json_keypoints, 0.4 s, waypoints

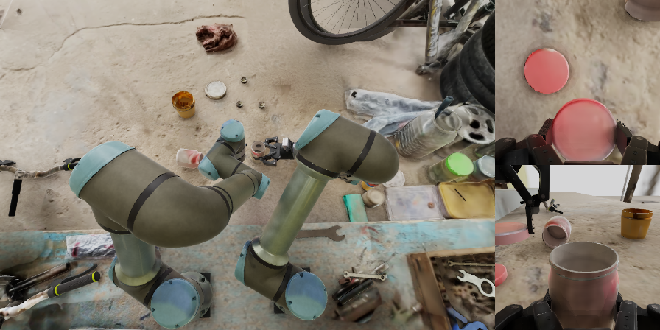R 570 -96 62, 17 93 -34, 98 -18 0, 59. L 475 -1 116, -1 -3 -100, 99 13 -1, 69. Camera 73 -5 1132, 38 -4 -93, -5 -100 2
{"right": {"points": [549.9, -206.7, 102.8, 531.1, -88.6, 62.1, 608.5, -102.5, 62.1]}, "left": {"points": [475.3, 2.0, 235.5, 518.7, 4.2, 115.1, 430.7, -6.9, 115.9]}}

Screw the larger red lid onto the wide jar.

{"right": {"points": [549.5, -206.8, 102.5, 538.7, -90.1, 61.7, 600.4, -101.3, 61.6]}, "left": {"points": [546.2, -71.5, 273.3, 578.8, -58.7, 152.9, 513.0, -89.4, 153.7]}}
